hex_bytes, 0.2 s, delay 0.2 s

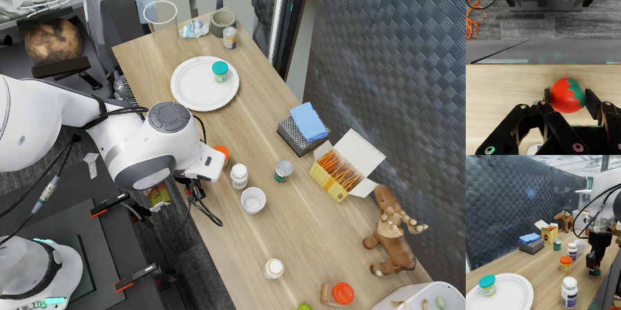R -106 787 292, 0 100 0, -45 0 89, 50. Camera 813, 0 90 44, 100 0 0

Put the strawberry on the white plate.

7FB7FE7FB8007FC7E6F76
